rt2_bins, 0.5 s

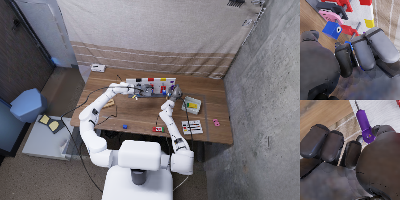R 737 -206 194, 83 30 -47, -36 93 -4, 23, tips -21 -148 234, -18 -175 234, -4 -138 138, 19 -142 130, 32 -145 124. L 628 3 220, 57 -4 -82, 22 -95 21, 44, tips -51 142 230, -50 194 231, -18 138 131, 4 142 127, 23 145 123. Camera -184 -41 1394, 54 2 -84, 7 -100 2

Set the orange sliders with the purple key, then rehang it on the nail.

0 128 128 128 128 128 128 255 128 128 128 128 128 128 128 128 128 128 128 128 128 128 128 125 116 131 165 103 108 138 128 128 128 128 128 128 128 128 128 128 128 128 128 128 128
